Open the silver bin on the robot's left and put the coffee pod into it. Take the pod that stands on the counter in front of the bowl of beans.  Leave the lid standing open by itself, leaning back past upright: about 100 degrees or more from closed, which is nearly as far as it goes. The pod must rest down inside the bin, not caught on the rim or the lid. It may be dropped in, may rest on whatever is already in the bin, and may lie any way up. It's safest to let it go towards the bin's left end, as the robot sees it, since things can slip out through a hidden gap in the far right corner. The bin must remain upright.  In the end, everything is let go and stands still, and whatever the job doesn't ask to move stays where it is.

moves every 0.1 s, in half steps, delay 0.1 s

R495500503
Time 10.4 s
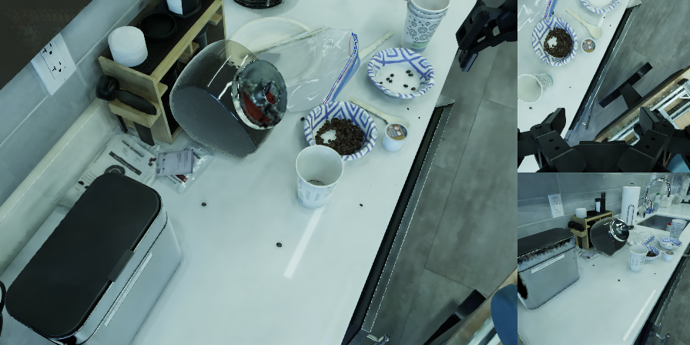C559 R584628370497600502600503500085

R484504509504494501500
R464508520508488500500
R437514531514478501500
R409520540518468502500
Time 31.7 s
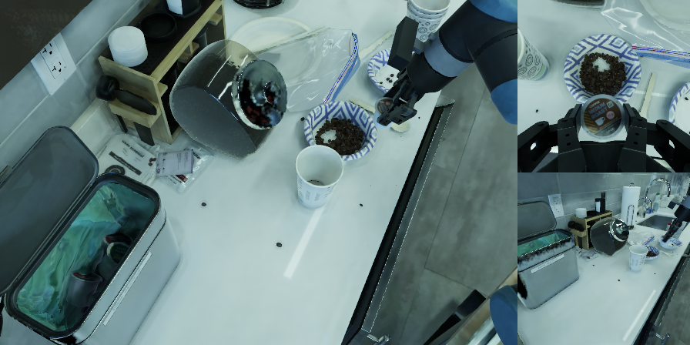C559 R555672391467593513532498595047

R397340421504504511490
R396322398503504515490
R405324388503504515490
R422344394501502515490
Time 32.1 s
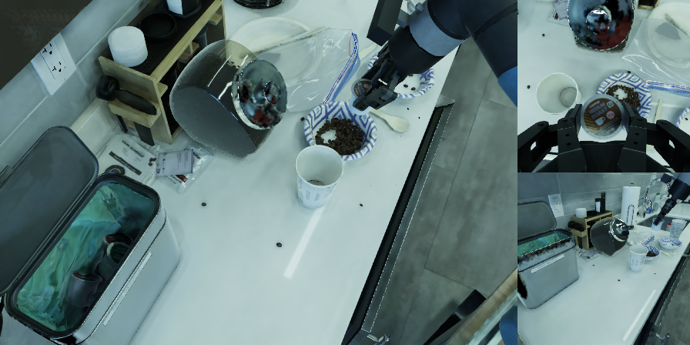C559 R541651380462591515534499594047

R445384417502502511490
R468426445501502506490
R483460469
R491480486
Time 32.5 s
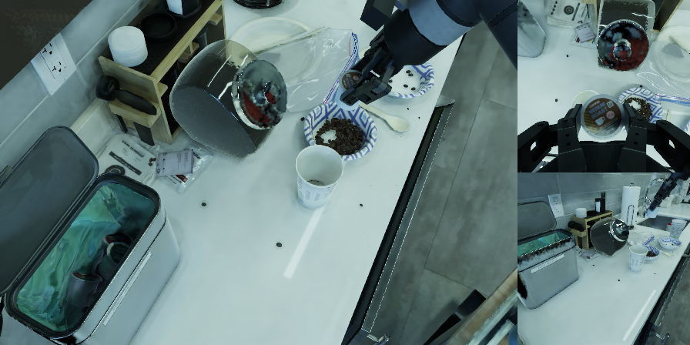C559 R535637371458589516535500594047

R496492493
R497496495
hold
hold
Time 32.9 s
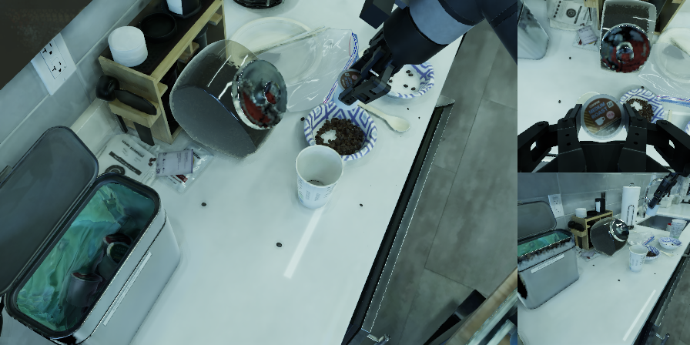C559 R534636370458589516535500594047

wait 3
R489498502
R454490502
R402482496500500498490
R333474484502500499490
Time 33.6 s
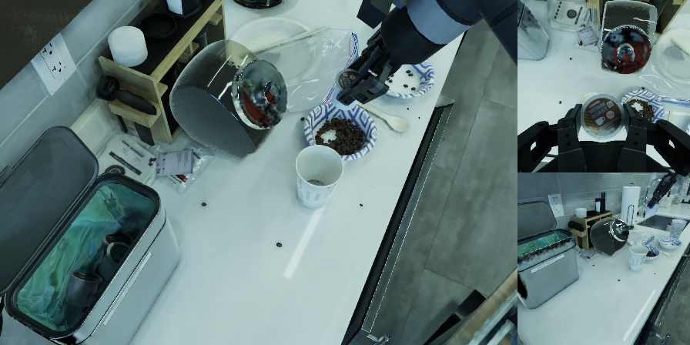C559 R531635370458589516535500594047

R261472459504502499490
R294480460
R243488424506502501490
R306496434
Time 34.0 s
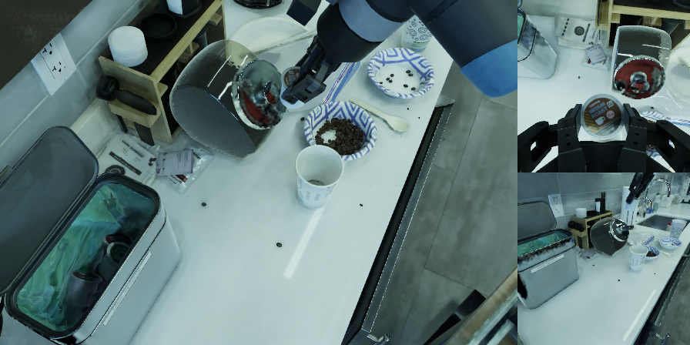C559 R507632366459589518536498593047

R255506388505502505490
R310510407
R262522350502502509490
R315522377503502507490
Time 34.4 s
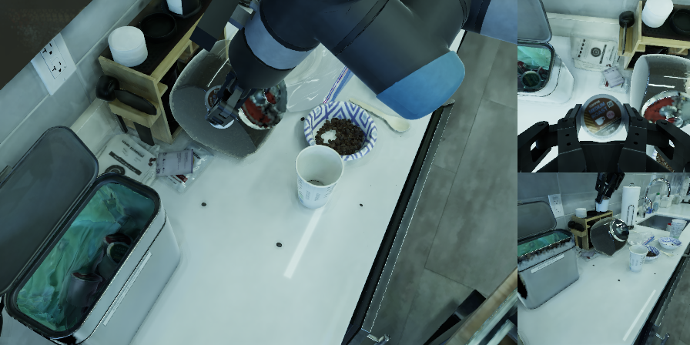C559 R481632355457588520536497593047

R277536321502502511490
R330532356502502509490
R307544303502502511490
R357538346500502508490
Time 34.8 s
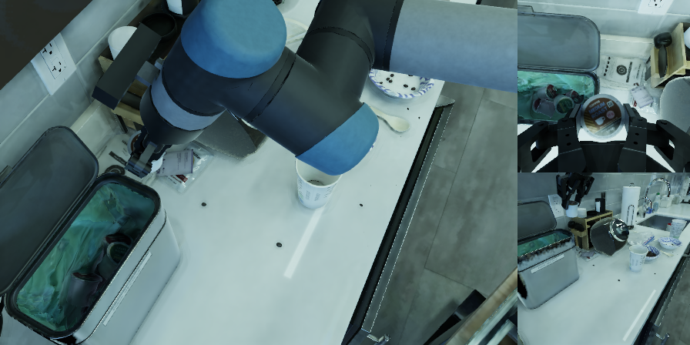C559 R457635336454586521537497593047

R347546310500502510490
R359550303499502512490
R381548323500502510490
R416538368500502508490
